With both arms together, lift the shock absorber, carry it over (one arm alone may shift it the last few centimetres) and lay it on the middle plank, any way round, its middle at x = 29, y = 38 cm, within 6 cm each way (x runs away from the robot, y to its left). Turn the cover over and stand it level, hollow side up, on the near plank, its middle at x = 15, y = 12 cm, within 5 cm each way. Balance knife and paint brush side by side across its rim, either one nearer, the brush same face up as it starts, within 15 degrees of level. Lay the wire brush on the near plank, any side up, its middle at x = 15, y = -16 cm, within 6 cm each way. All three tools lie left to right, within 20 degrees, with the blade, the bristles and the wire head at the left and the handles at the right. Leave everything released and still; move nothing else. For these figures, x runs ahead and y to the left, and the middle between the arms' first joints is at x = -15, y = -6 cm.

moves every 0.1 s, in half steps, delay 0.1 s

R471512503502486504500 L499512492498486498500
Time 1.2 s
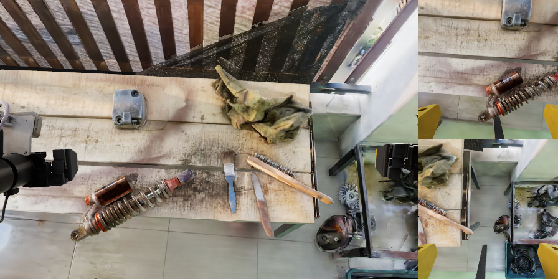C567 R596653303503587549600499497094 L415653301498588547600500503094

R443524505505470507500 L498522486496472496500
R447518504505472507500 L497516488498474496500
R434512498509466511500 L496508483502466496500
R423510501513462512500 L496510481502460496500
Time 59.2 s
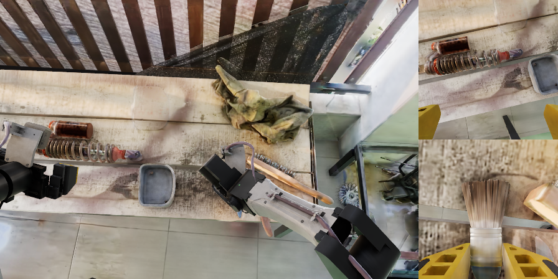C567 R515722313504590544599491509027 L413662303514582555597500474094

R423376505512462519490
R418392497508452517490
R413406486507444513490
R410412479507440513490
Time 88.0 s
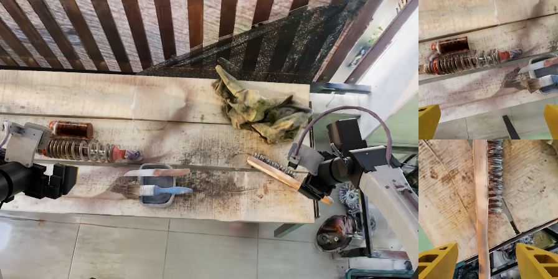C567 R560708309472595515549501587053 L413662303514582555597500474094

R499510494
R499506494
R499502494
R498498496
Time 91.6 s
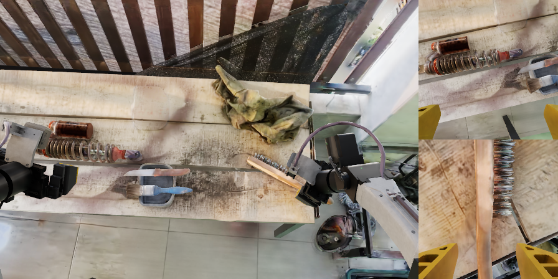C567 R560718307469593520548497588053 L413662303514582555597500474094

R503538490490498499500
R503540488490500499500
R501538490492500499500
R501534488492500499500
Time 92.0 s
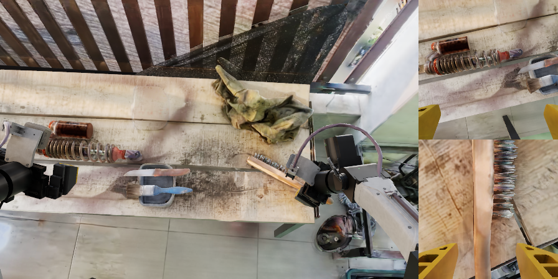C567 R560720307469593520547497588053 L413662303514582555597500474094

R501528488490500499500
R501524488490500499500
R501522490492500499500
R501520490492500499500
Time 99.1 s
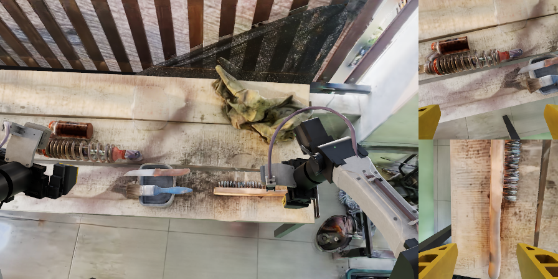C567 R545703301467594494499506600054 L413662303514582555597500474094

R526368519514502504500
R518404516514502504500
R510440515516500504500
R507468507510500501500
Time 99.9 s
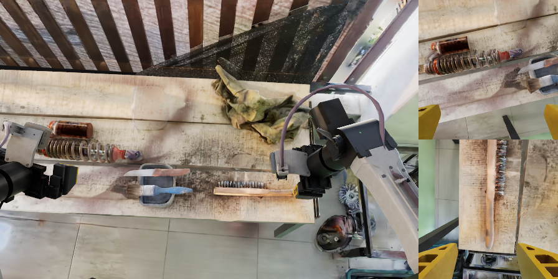C567 R547690303466594496498503600054 L413662303514582555597500474094

R507476505508504501500
R507476505508504501500
R510476503508504501500
R510476503506504501500
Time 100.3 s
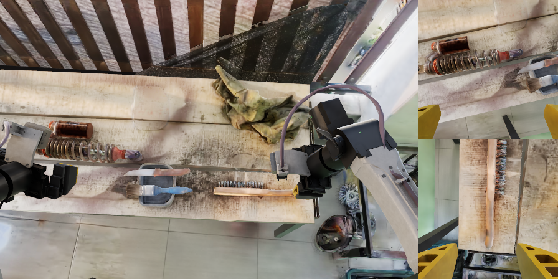C567 R547690303466594496498503600054 L413662303514582555597500474094

R510476503506504501500
R507476505508504501500
R507476505508504501500
R510476503508504501500
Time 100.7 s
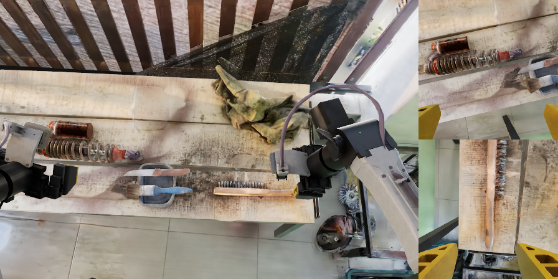C567 R547690303466594496498503600054 L413662303514582555597500474094

R510476503506504501500
R510476503506504501500
R507476505508504501500
R507476505508504501500
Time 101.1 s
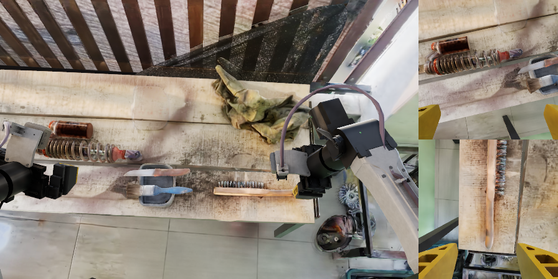C567 R547690303466594496498503600054 L413662303514582555597500474094

R510476503508504501500
R510476503506504501500
R510476503506504501500
R507476505508504501500
R507476505508504501500
R510476503508504501500
R510476503508504501500
R510476503506504501500
R510476501506504501500
R510476503508504501500
R507476505508504501500
R510476503508504501500
R510476503506504501500
R510476503506504501500
R507474505508504501500
R507476505508504501500
done
